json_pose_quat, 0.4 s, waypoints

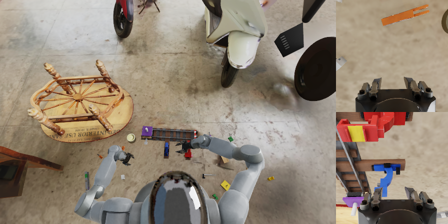R 440 -35 159, 4 67 -74, -100 6 0, 50. L 354 330 80, -1 -21 -98, 91 -41 8, 50. Camera 46 17 1541, 47 1 -88, 0 -100 -1
{"right": {"position": [0.440, -0.035, 0.159], "rotation": [0.260, -0.639, 0.680, 0.246], "gripper": 0.050}, "left": {"position": [0.354, 0.330, 0.080], "rotation": [0.088, 0.837, 0.536, -0.060], "gripper": 0.050}}

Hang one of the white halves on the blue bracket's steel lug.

{"right": {"rotation": [0.260, -0.639, 0.680, 0.247]}, "left": {"position": [0.302, 0.485, 0.081], "rotation": [-0.030, 0.895, 0.437, 0.088]}}
